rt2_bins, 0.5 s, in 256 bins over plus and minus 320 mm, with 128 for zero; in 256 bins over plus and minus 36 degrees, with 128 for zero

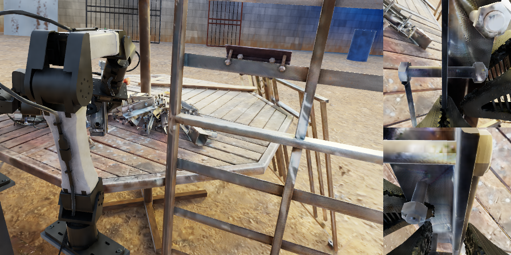R 263 -31 212, 14 51 -85, 80 -56 -21, 30. L 253 2 202, 80 -58 -17, -38 -70 60, 3. Camera -301 -667 519, 80 45 -40, 51 -86 6

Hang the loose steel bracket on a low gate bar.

0 128 128 128 127 128 128 175 128 128 128 128 127 128 255
